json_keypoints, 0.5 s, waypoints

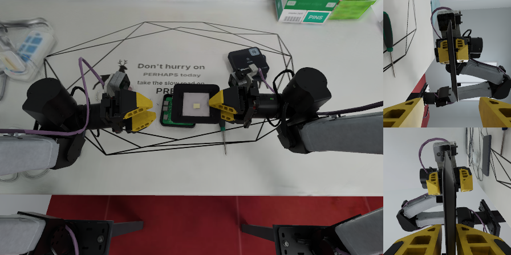R 286 -42 168, 0 100 1, -7 1 -100, 12. L 270 104 165, 16 -99 -3, -1 -3 100, 49. Camera 54 2 555, 41 1 -91, 2 -100 0
{"right": {"points": [285.8, -162.2, 167.2, 287.4, -42.2, 183.8, 285.2, -42.1, 152.0]}, "left": {"points": [250.3, 221.9, 168.8, 269.2, 102.5, 199.9, 270.2, 104.7, 130.8]}}

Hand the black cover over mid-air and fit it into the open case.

{"right": {"points": [308.1, -138.6, 166.8, 316.0, -18.6, 161.1, 314.4, -21.1, 141.3]}, "left": {"points": [211.1, 275.4, 170.1, 278.3, 170.8, 189.8, 273.3, 180.9, 115.1]}}
